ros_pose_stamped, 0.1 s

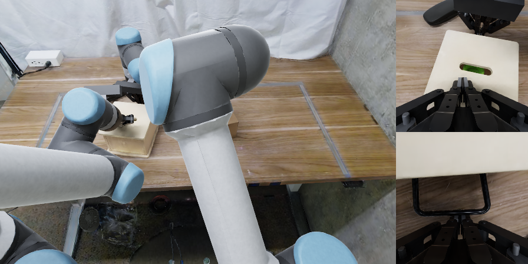R 638 148 38, 0 0 -100, 26 97 0, 1. L 463 198 134, 58 0 -81, 0 -100 0, 1. Camera -109 -6 736, 65 -5 -76, -7 -100 1
right_pose: {position: {x: 0.6375, y: 0.1480, z: 0.0376}, orientation: {x: -0.130, y: -0.992, z: 0.001, w: 0.001}}
right_gripper: {position: 0.0013}
left_pose: {position: {x: 0.4626, y: 0.1983, z: 0.1338}, orientation: {x: -0.952, y: -0.001, z: -0.306, w: 0.001}}
left_gripper: {position: 0.0014}

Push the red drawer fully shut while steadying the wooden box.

right_pose: {position: {x: 0.6376, y: 0.1487, z: 0.0406}, orientation: {x: -0.130, y: -0.992, z: -0.001, w: -0.001}}
right_gripper: {position: 0.0000}
left_pose: {position: {x: 0.4627, y: 0.1947, z: 0.1298}, orientation: {x: -0.954, y: 0.002, z: -0.301, w: 0.000}}
left_gripper: {position: 0.0004}
